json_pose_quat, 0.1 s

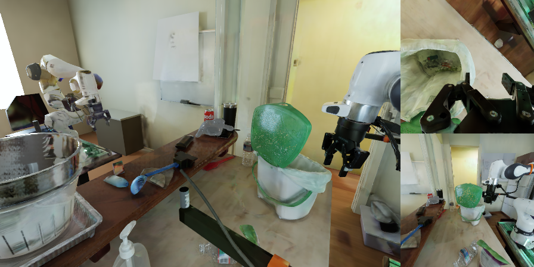R 299 -116 261, 10 1 -99, -74 66 -7, 62. Camera 259 590 580, 61 -72 -34, -76 -65 0
{"arm": {"position": [0.299, -0.116, 0.261], "rotation": [0.049, -0.410, 0.911, -0.019], "gripper": 0.062}}

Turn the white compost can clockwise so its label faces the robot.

{"arm": {"position": [0.313, -0.127, 0.265], "rotation": [0.075, -0.455, 0.887, -0.022]}}
